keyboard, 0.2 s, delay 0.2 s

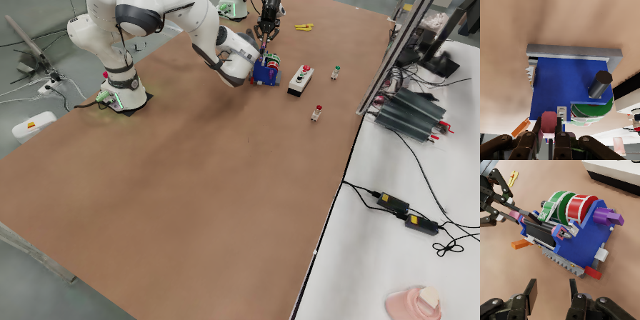R 75 723 1129, 35 68 64, 36 53 -77, 42. L 170 719 1278, -12 63 -77, 99 2 -14, 17. Camera 863, 5 80 60, 100 -6 0

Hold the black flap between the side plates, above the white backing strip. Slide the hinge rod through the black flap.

L> d1 z17
